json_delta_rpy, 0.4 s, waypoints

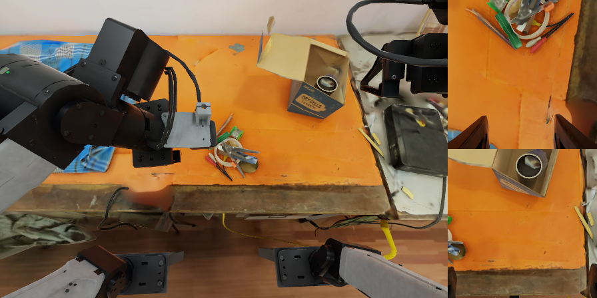R 272 -281 321, 47 -1 -88, -3 -100 -1, 98. L 241 86 205, 31 -24 -92, -95 -7 -31, 49. Camera 57 3 567, 41 -3 -91, -4 -100 2

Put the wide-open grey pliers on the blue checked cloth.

{"left": {"position": {"x": -6.6, "y": -51.6, "z": -34.7}, "rotation": {"roll": 7.2, "pitch": -0.2, "yaw": -24.5}, "grip": 0.38}}
